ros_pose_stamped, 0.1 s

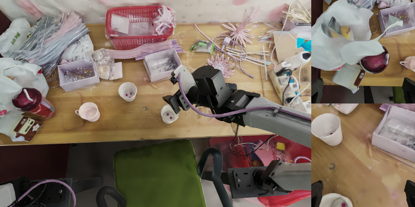R 318 -96 133, 50 55 -67, 71 -70 -4, 90. L 277 446 301, 47 0 -88, 1 -100 1, 90. Camera 57 0 707, 35 -4 -94, -6 -100 3
right_pose: {position: {x: 0.3185, y: -0.0959, z: 0.1328}, orientation: {x: -0.847, y: -0.342, z: -0.368, w: 0.175}}
right_gripper: {position: 0.0896}
left_pose: {position: {x: 0.2770, y: 0.4461, z: 0.3007}, orientation: {x: 0.971, y: 0.007, z: 0.241, w: 0.004}}
left_gripper: {position: 0.0896}

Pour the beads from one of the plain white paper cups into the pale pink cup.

right_pose: {position: {x: 0.3247, y: -0.0551, z: 0.1259}, orientation: {x: -0.816, y: -0.380, z: -0.388, w: 0.199}}
